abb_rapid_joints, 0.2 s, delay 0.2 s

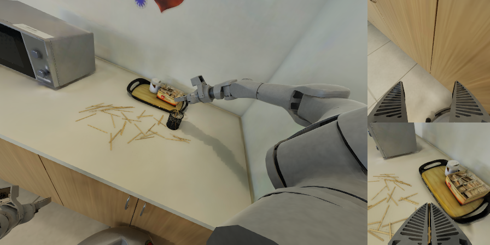R joints 57 -80 -131 -79 81 -15 24, 676 -461 180, 68 28 -67, 38 -93 0, 3. L joints 67 1 0 -102 -1 54 -1, 455 224 -176, 53 -2 -85, -2 -100 1, 119. Base. Head -33 45. Camera 60 -10 641, 57 -54 -62, -45 -84 32
T_ROB_R: MoveAbsJ [56.7,-79.8,-131.2,-79.3,80.6,-15.0,24.0], vmax, fine, tool0;
T_ROB_R: g_MoveTo 3.3;
T_ROB_L: MoveAbsJ [66.8,1.0,0.3,-102.4,-0.7,53.7,-1.1], vmax, fine, tool0;
T_ROB_L: g_MoveTo 118.8;
Set_base [0.0,0.0,0.0];
Set_head [-33.4,45.2];

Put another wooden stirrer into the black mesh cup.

T_ROB_R: MoveAbsJ [52.0,-82.2,-136.7,-79.2,82.8,0.3,23.6], vmax, fine, tool0;
T_ROB_R: g_MoveTo 1.8;
Set_head [-33.4,45.1];
